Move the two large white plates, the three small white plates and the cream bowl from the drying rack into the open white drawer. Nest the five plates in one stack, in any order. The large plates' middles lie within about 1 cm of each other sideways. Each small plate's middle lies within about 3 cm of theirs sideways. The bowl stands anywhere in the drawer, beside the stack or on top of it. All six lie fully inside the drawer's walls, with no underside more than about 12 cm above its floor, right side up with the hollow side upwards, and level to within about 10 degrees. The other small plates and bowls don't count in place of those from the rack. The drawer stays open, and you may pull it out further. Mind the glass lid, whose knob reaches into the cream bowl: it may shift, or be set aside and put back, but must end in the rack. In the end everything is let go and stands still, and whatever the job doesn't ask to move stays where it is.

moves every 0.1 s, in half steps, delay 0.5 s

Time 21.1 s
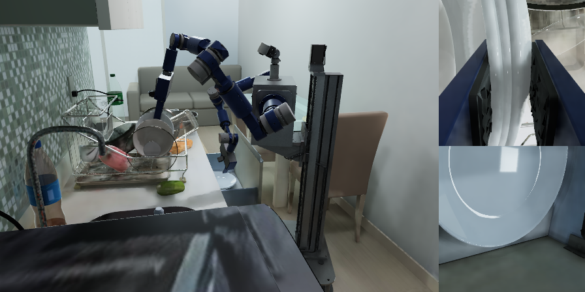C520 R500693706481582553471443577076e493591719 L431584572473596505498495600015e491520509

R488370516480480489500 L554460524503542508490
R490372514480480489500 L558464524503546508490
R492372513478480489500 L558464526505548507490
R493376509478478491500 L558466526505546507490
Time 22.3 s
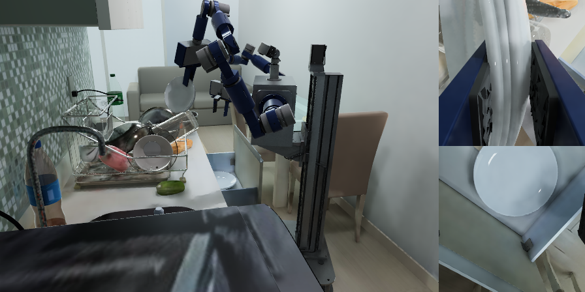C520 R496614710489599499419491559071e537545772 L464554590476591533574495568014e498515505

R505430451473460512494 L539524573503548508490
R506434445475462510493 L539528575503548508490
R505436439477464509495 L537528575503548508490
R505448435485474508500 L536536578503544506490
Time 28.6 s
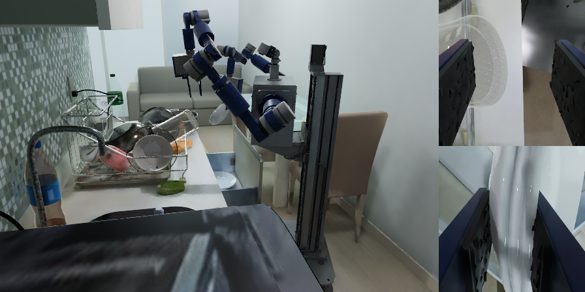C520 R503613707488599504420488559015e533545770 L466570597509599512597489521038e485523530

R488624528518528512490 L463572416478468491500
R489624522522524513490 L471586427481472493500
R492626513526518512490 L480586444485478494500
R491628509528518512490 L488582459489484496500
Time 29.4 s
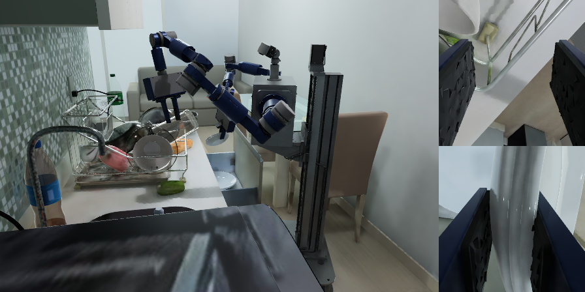C520 R497665721480590539460456581015e508566755 L448593559522596484571495571038e477533521

R500626502527508508490
R502626500525504506490
R502610500521502507490
R504596497519502505490
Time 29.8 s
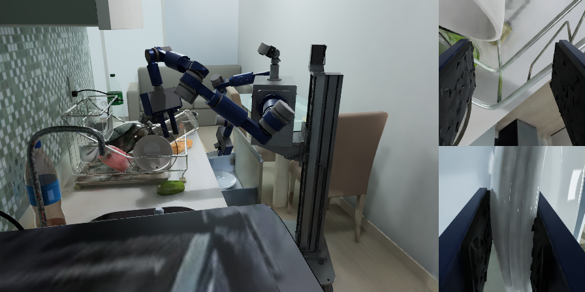C520 R494693722479578559474438574015e497593734 L447602555524595483567496574038e475537518

R502570498513502504490
R504550497507502503490
R502532500
R500518502504500501490
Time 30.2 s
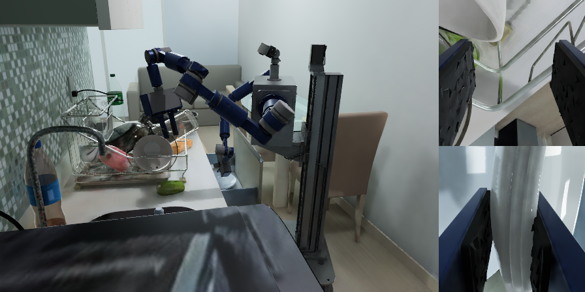C520 R494720723478565573481424562015e502618717 L447602555524595483567497574038e475537517

R500510502
R500506500
hold
hold
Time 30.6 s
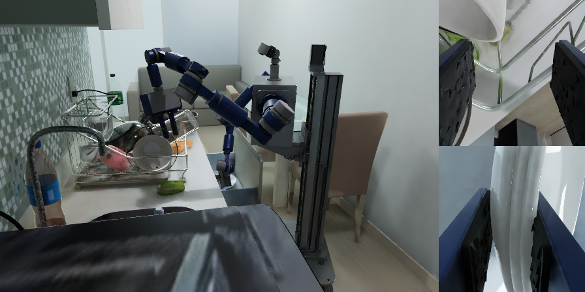C520 R495732722477559577483420557015e509630707 L447602555524595483567497574038e475537517

hold
hold
R500498502500500500537 L500510498
R500500500500500500537 L497522496500498500500
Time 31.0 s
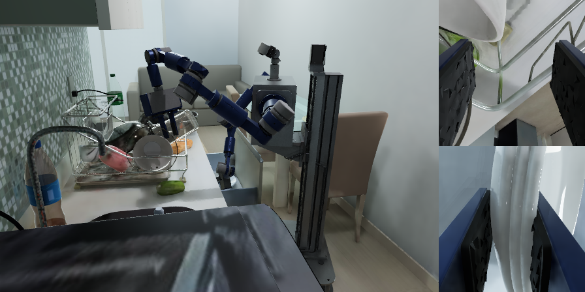C520 R494734723477558578484419556015e511631705 L447602555524595483567497574038e475537517

R500500500500500500523 L497538494
L499552494500498502500
L499552494
L499546492
L501532494
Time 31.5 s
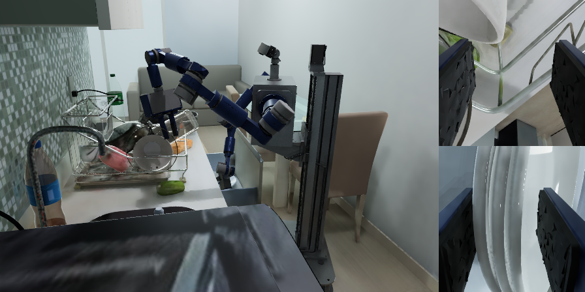C520 R494733723477558578484418556051e511631705 L447604555524596483567497574038e474538516

L502520498
L500510500500500500462
L500502500500500500462
L500500498500500500487
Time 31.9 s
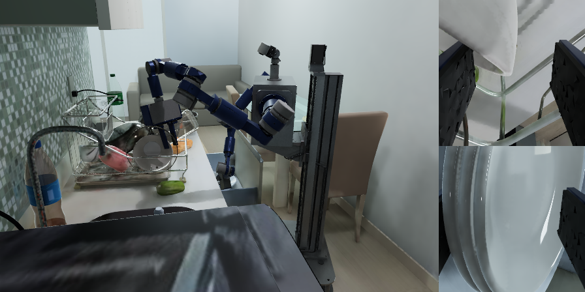C520 R494733723477558578484418556051e511631705 L446614554523596483566497575038e473542513

L500500500500500500492
L500500500500500500492
L500500500500500500492
hold
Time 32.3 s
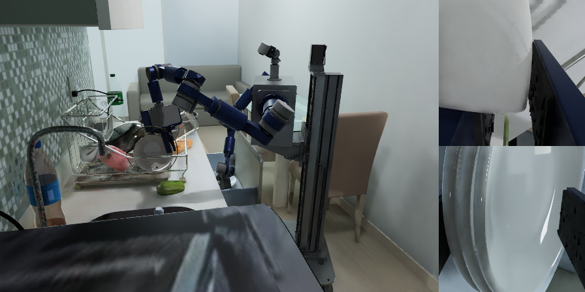C520 R494733723477558578484418556051e511631705 L446617553523596483566498575009e472543512

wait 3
R501494494 L500496500504500499492
R502490488 L500492500506500501492
R506476475 L500482500510500503492
R511464462498500498500 L500474502516500502492
R509440466489498496500 L498466502521500503492
R508420473481498495500 L499460504521500503492
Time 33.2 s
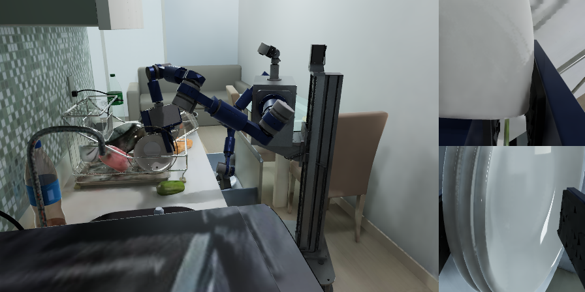C520 R494733723477558578484418555051e510631705 L446617553523596484566497575009e473543510

R503398490473498492500 L499456508519500503492
R498382502466496489500 L498454512519500503492
R493374509464500491500 L499450520516500502492
R495372507465506493500 L500448526514500502492
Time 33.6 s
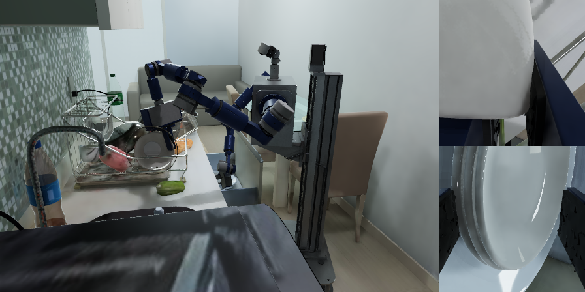C520 R497724715477562575482421559051e506624708 L447612553522597495566489574009e475543505

R495370507467512495500 L505440534510500503492
R497370505469514496500 L512430539
R496370503471518498500 L520430540501508504492
R496372501471520498500 L526432539499514506492
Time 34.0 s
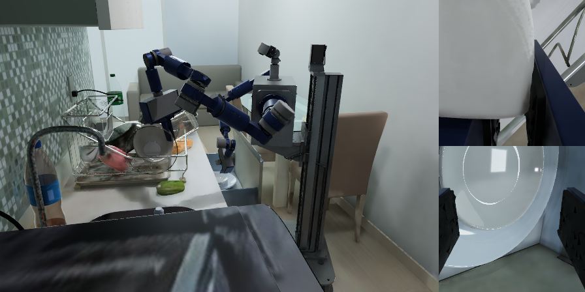C520 R497700714481579558476439575051e498603727 L446602556520598508566480573009e477540501

R494372501471520498500 L529444534496522511492
R496370501471522498500 L533456530494532515492
R498370498471522498500 L534466525497540519492
R498370500471520496500 L534474523497544523492
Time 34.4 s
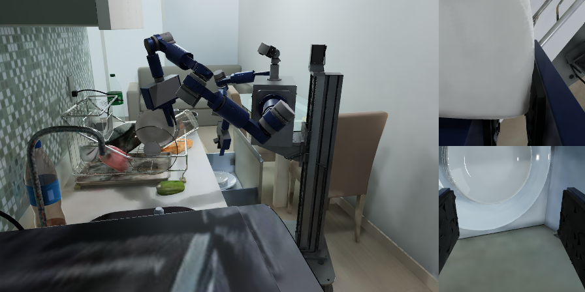C520 R497672715490591539482459590051e503577750 L449588564519597513567478570009e479535505

R495374493473522494500 L532476524497544523492
R491376483475526492500 L532476524497544521492
R483386464482528485500 L532474524497544523492
R474396449487532478500 L532474524497544523492
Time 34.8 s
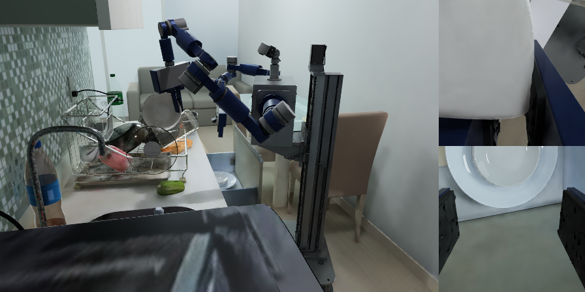C520 R497644714496598519495480598051e518561765 L456578571511599506584487553009e483527511

R468404432490534473495 L532476524497544521492
R464408422493536467495 L530478526497544521492
R465414416495532468500 L530486536497544521492
R471420411496530472500 L529494546497546519492
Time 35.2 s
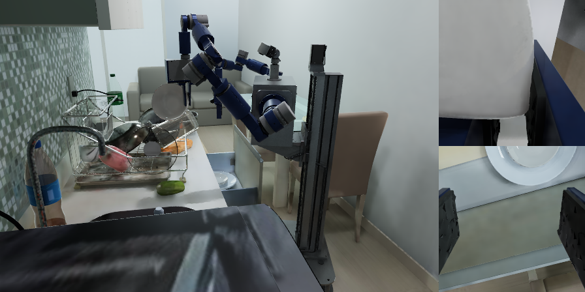C520 R494617711506600502515497599051e523552767 L463573576496600503598503522009e487523512

R481436414497522478500 L527506563494546517492
R488452419498514486500 L525518577492546515492
R496472442499506494500 L525526587490546514492
R502486461 L524528592490546514492
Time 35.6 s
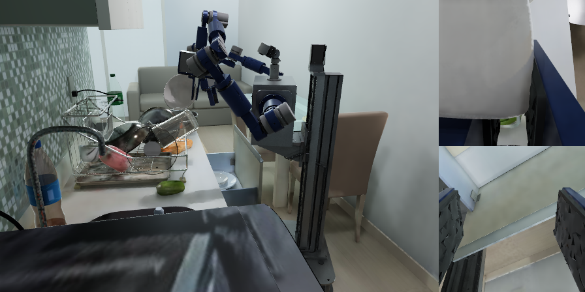C520 R487597695528596491541497591047e511546750 L470569582482598505597519488009e490519515

R501494482 L522538592492542511492
R499500496 L521548590494538511492
L519562588493534509492
L517574588495528507492
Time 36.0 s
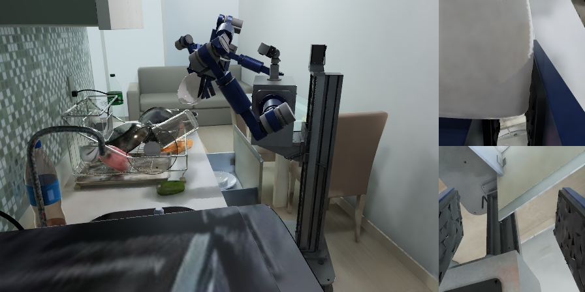C520 R484586678537592486550493586047e503542734 L476572598472596508584528453009e491518525

L517582586495524507492e507520576
L516588585495522507492e509524577
L513578575497518507492
L512566565497516505492
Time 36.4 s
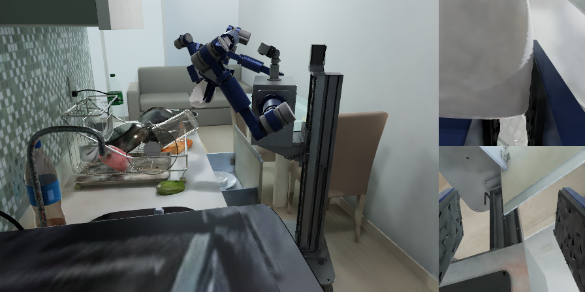C520 R484586676538592486551493586047e503541731 L481582618468594512563530429009e491519541

L508546543498510502492
L506528527498506502492
L502512514
L501502504
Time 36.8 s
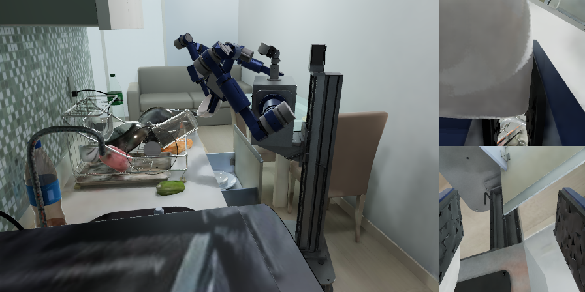C520 R484586676537592486551493586047e503541731 L485600635466593514549530418009e492524555

hold
hold
R505514495e503500508
R519548489500502500500e512498525
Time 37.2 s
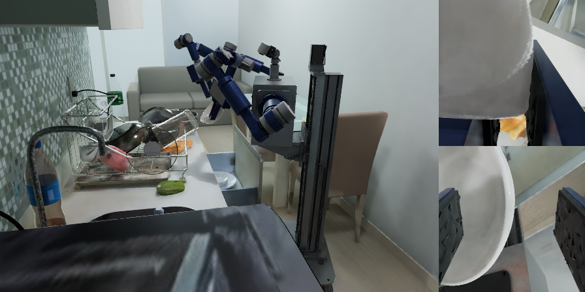C520 R484586676537592486551493586047e503541731 L486607642465593515544530415009e493528563

R537572489501506496500e518496538
R537558493501506494500e515498530
R518524497e506500513
R504504501
hold
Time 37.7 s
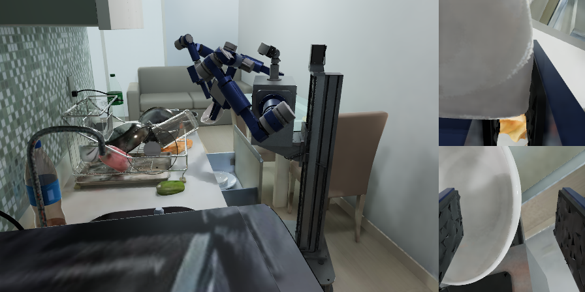C520 R486590675537592485551493586047e504541733 L486607642465593515544530415009e493528563

hold
hold
hold
R500500500500500500460
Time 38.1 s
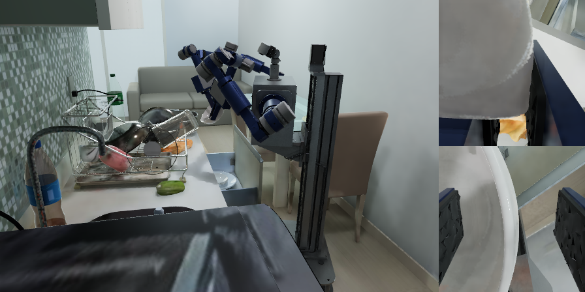C520 R491598674539591485553491584047e505541737 L486607642465593515544530415009e493528563

R500500500500500498460
R500500500500500498478
R500500500500500500493
R500500500500500500494
R500500500500502500494
hold
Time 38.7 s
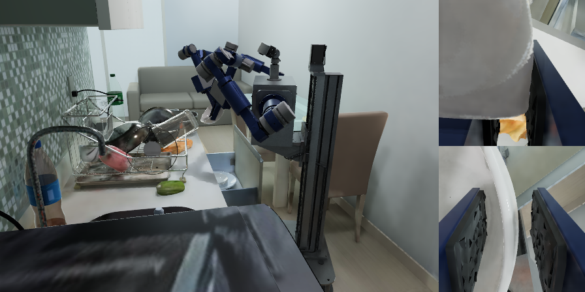C520 R491598674539591485553491585007e506541737 L486607642465592515544530415009e493528563

hold
hold
hold
L500500500500500500530
L500500500500500500530
L500500500500500500516
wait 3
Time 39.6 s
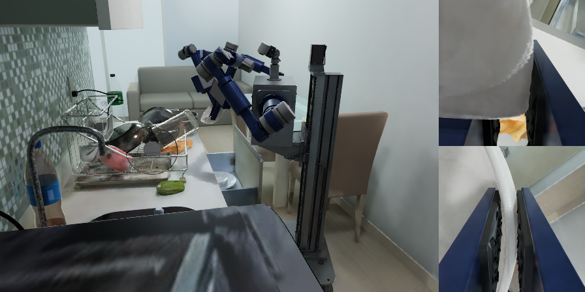C520 R491598674540591485554490584006e506541738 L486607642465592515545530416022e493528563

L498492498
L497486496
R502512502499496504495 L493474491
R505524505497492507495 L489462483
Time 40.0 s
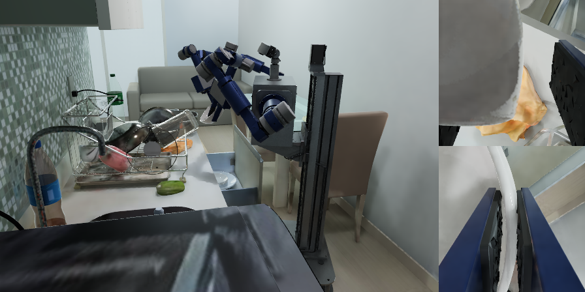C520 R491598674540591485553491584006e506541738 L486607642465592515545531416038e493528563

R510548515490484514495 L479456465
R513570520486476518495 L470456448
R516588524483472523495 L467466442
R520602525480468527495 L467476442
R520604525480466527495 L477486457
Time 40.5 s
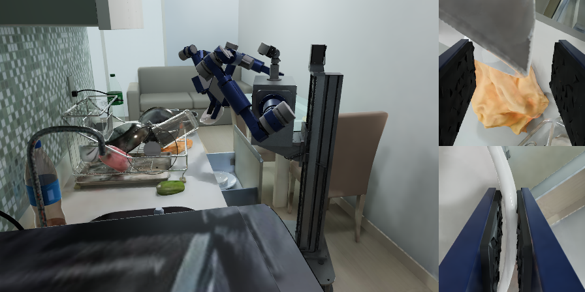C520 R491600675538591485551493586006e507542741 L484601641465592515545531416038e492526559

R518602524480466527495 L486492472
R517602522480468527495 L492496487
R519600519480468527495
R518598515480466527495
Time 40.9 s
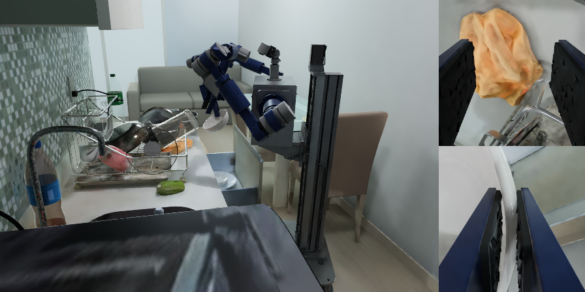C520 R495619680525595480530513595006e512550755 L477593629464592515545531416038e489524550

R516598514480466527495
R518600512481470525495
R518600512483472523495
R516606510486476516495
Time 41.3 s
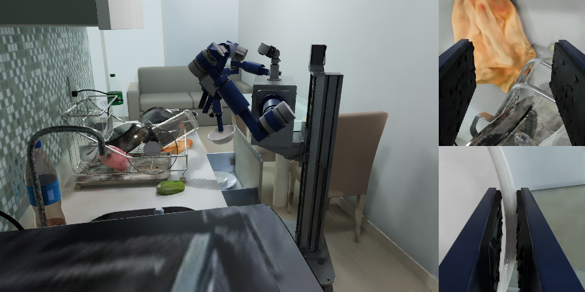C520 R499642684511595470498531595006e523562769 L475592625464592516545532417038e487524544

R515612506491482509495
R512618502497488505495
R510624501498490500495
R510626499500490498495
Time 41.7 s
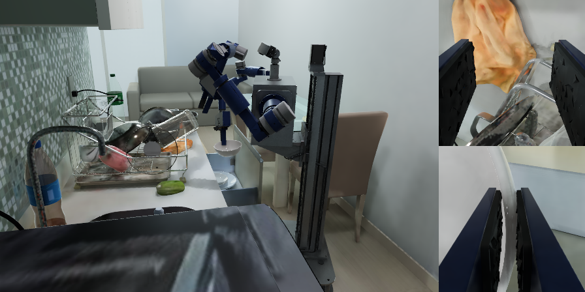C520 R502663686502591458466540585006e533574778 L475592625464592516545531416038e487524544

R510626499500492498495
R510624499500492500495
R512624498500492498495
R510610497500492498495
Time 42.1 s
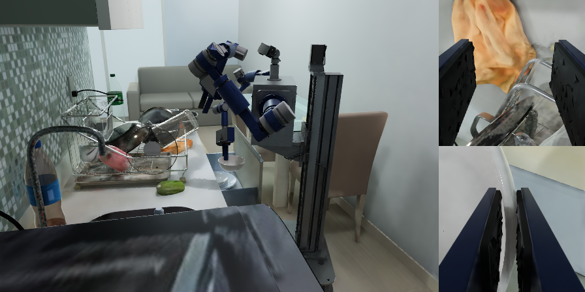C520 R504689687503589454454542578006e534586778 L475592625464592516545531416038e487524544

R510596497500494498495
R506570497
R504550497
R502532498
